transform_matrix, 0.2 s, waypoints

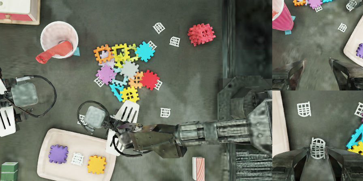R -48 -36 28, 11 24 -96, 93 -37 1, 29. L 20 204 105, 11 -37 -92, -95 -30 1, 51. Camera 13 3 840, 4 -13 -99, 0 -99 13
right matrix: 0.358 0.928 0.105 -0.048 0.895 -0.374 0.244 -0.036 0.266 0.007 -0.964 0.028; gripper: 0.029
left matrix: 0.282 -0.953 0.111 0.020 -0.879 -0.303 -0.368 0.204 0.384 0.006 -0.923 0.105; gripper: 0.051

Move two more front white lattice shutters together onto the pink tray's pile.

right matrix: 0.352 0.931 0.099 -0.051 0.888 -0.366 0.278 -0.028 0.295 -0.010 -0.955 0.040; gripper: 0.024
left matrix: 0.284 -0.952 0.112 0.020 -0.879 -0.305 -0.366 0.204 0.383 0.006 -0.924 0.105
